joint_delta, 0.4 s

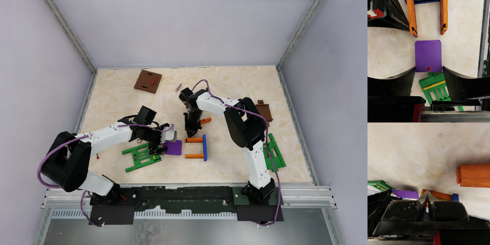R joints 37 126 92 -54 -14 37, 279 -20 18, -13 23 -96, -1 -97 -23, 0. L joints -30 88 44 -24 34 57, 223 93 42, -2 -66 -75, -100 5 -2, 77. Camera -108 -19 862, 48 3 -88, 0 -100 -3

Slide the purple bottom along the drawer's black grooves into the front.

R501497495503500502500 L500500500500500500488
